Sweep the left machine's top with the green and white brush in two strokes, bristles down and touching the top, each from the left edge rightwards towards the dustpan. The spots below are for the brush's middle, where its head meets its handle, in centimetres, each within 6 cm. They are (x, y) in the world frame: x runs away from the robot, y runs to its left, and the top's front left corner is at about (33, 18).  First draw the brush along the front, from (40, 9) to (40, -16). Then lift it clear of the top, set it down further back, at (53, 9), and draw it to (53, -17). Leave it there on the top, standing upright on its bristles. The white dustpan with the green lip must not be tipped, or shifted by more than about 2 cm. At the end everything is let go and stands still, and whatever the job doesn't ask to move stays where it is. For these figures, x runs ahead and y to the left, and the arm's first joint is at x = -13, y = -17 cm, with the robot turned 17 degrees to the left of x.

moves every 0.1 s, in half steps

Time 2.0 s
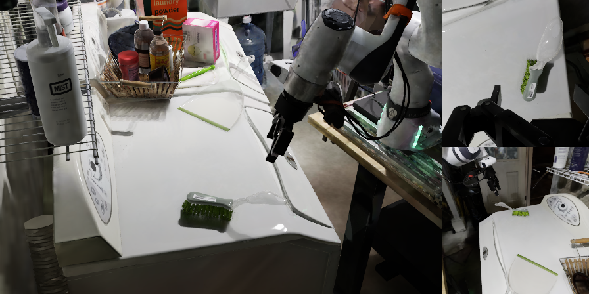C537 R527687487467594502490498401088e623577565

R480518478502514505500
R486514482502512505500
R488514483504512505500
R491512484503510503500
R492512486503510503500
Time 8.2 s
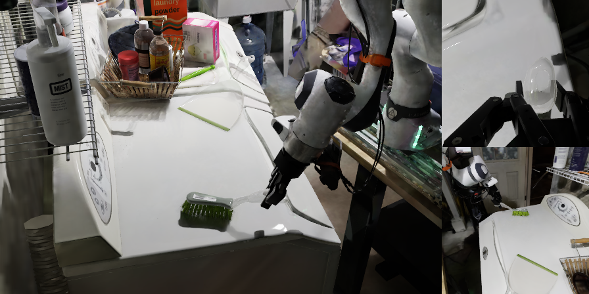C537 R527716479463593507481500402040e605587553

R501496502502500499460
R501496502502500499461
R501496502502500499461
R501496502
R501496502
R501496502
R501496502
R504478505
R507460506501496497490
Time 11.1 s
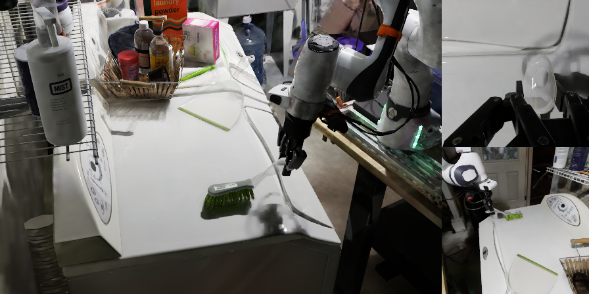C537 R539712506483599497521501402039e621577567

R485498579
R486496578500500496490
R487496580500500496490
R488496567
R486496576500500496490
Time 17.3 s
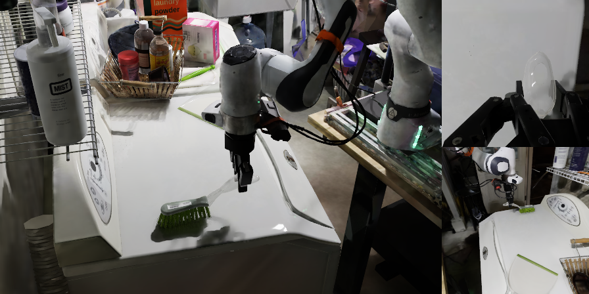C537 R512711487503600499522498402039e595592554

R468514601506500493490
R478512580504500494490
R484510582504500494490
R490510585504500494490
R495508577504500494490
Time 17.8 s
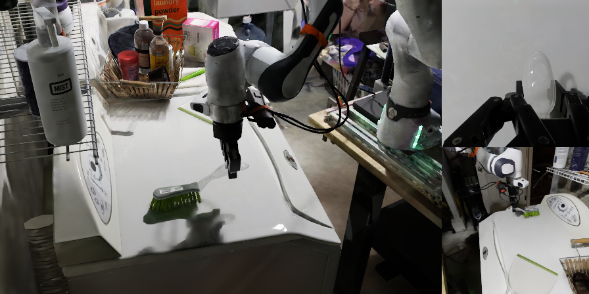C537 R506712502506600501522500402039e593592558

R493506588503500492490
R495504596503500492490
R497502587502500495490
R496502594502500495490
R497502597502500495490
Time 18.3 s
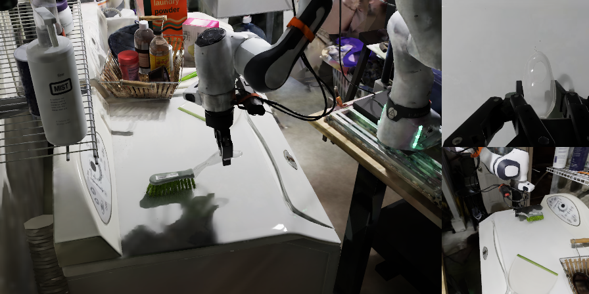C537 R503712516510599502522500402039e592592562

R500502583502500495490
R498502590501500493490
R498502595501500493490
R501502581502500495490
R497504587502500495490
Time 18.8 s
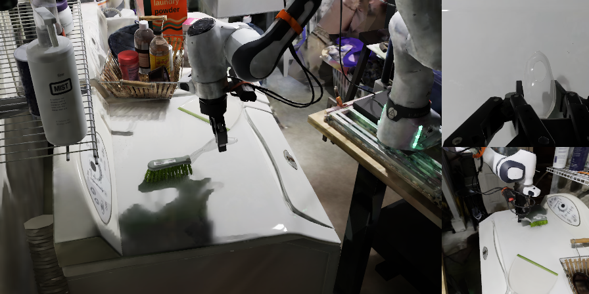C537 R500712529513599502522500402039e591591565

R497506591503500492490
R499504572502500495490
R497506571501500493490
R495508568501500493490
R494512562503500492490
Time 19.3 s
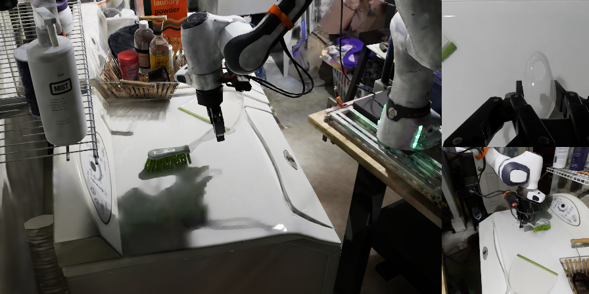C537 R499713541516599503522500402039e590591568

R492516556503502492490
R493516538503502492532
R493516525502500495532
R493516514501500497532
R494514511501500497524
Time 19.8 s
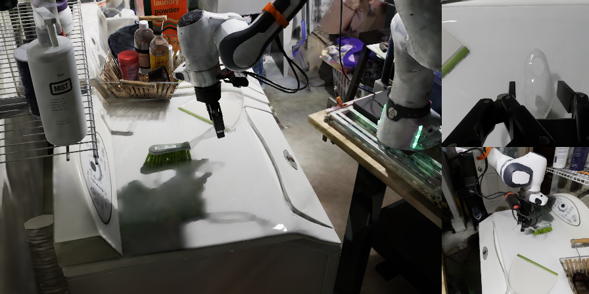C537 R499713547519598504522500402059e589592569

R494512511501500497515
R494512511501500497507
R493512510
R493512510
R493512510
R494512511
R494512511
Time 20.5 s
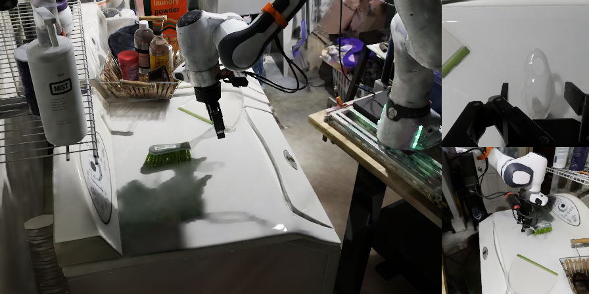C537 R499713547520598504522500402071e589592569

R493512510
R495510509
R495478509500500500517
R495448509500500500517
R504404509500500500515
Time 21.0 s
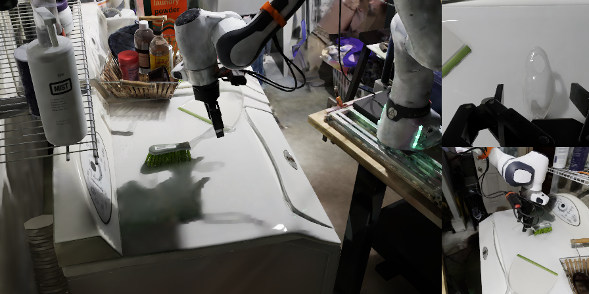C537 R498711547521598504522500402085e590592569

R514368511500500500506
R528358514
R540364517
R536410517
R526454515
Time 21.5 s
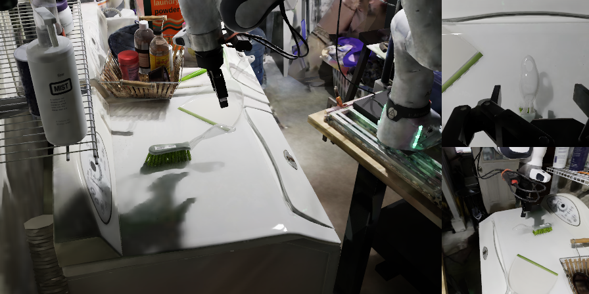C537 R501687548520598504522499402088e599585571

R518492512
R514512511
R512516512
R509514511
R506508508
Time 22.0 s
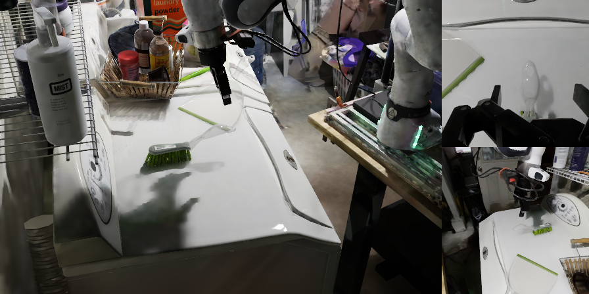C537 R503687549522598504522499402088e600585571

R502504504
hold
hold
hold
hold
hold
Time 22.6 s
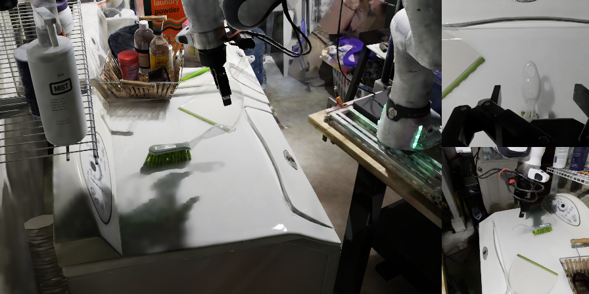C537 R503688549521598504522500402088e600585571

hold
hold
hold
hold
hold
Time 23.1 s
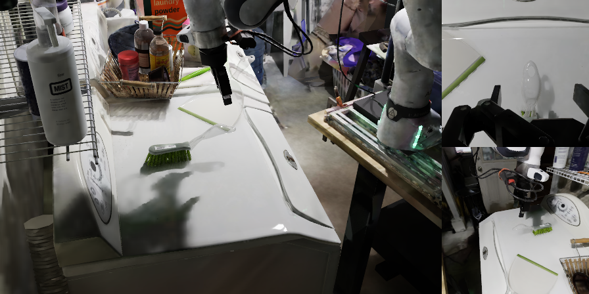C537 R503687549520598504522500402088e601584571

hold
hold
hold
hold
hold
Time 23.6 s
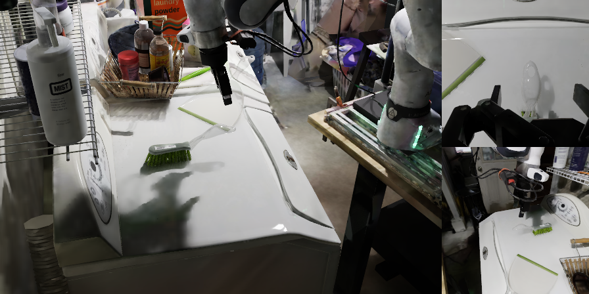C537 R503687549520598504522500402088e601584571

hold
hold
hold
hold
hold
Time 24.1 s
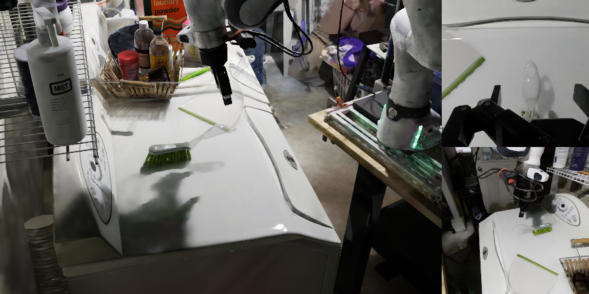C537 R503687549520598504522500402088e601584571

done
